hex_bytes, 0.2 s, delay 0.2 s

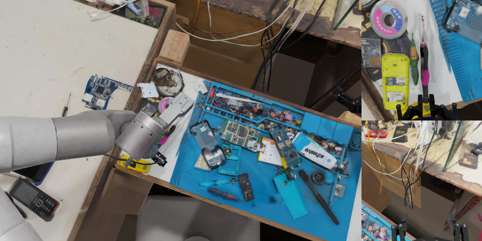R 420 827 287, -18 58 80, 97 -1 23, 70. L -75 952 151, 3 100 3, 78 0 -62, 12. Camera 985, 0 97 25, 100 0 0

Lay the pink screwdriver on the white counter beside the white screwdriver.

8008008008008008000007B975577980E7FC88AFFF
